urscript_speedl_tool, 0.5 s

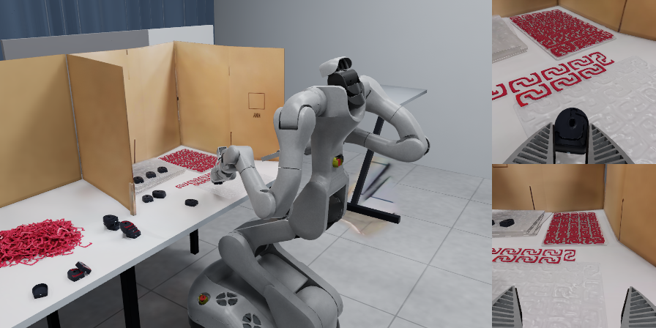R 116 685 1987, -73 43 52, 59 3 81, 119. L -122 763 1882, -20 57 79, 97 -1 25, 36. Base. Camera 818, 0 34 94, 100 0 0

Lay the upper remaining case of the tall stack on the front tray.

speedl(in_tool([0.000, 0.000, 0.000, 0.00, 0.00, 0.00]), a=5) # right
rq_move(3) # right
speedl(in_tool([-0.024, 0.169, 0.036, -0.16, 0.00, 0.12]), a=5) # left
rq_move(188) # left
set_base([0.000, 0.000, 0.000])
